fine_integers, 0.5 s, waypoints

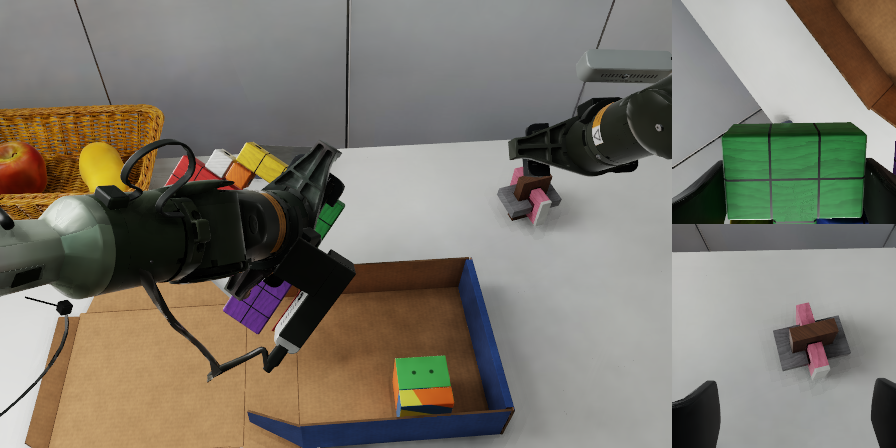R 428 -243 174, 62 5 -79, 4 -100 -3, 67. L 332 51 186, 66 -30 -68, -45 58 -69, 71. Camera -85 41 652, 66 -3 -75, -5 -100 0
42823,-24272,17441,-29269,-400,-10110,6737,33212,5061,18605,-9612,22787,-7867,7087

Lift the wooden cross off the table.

45059,-27111,11674,-28143,-3542,-11858,7096,35307,4982,16232,-22477,16690,-7937,5464
